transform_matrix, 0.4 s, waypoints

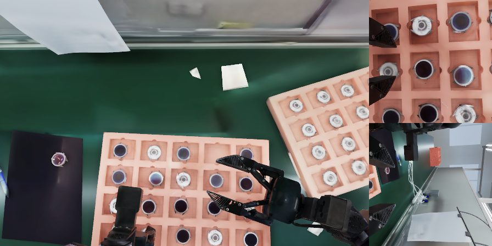R 195 -66 273, 34 94 -9, 94 -34 0, 60. L 65 117 76, 6 0 -100, -13 -99 -1, 48. Camera 179 5 785, 24 -2 -97, -2 -100 2
right matrix: 0.030 0.940 0.341 0.195 0.083 -0.342 0.936 -0.066 0.996 0.000 -0.088 0.273; gripper: 0.060
left matrix: 0.990 -0.126 0.059 0.065 -0.126 -0.992 -0.001 0.117 0.059 -0.006 -0.998 0.076; gripper: 0.048

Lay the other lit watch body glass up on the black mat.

right matrix: 0.031 0.940 0.340 0.195 0.082 -0.341 0.936 -0.066 0.996 -0.001 -0.088 0.273; gripper: 0.061
left matrix: 0.996 -0.074 0.056 0.048 -0.074 -0.997 -0.003 0.097 0.056 -0.001 -0.998 0.073; gripper: 0.047
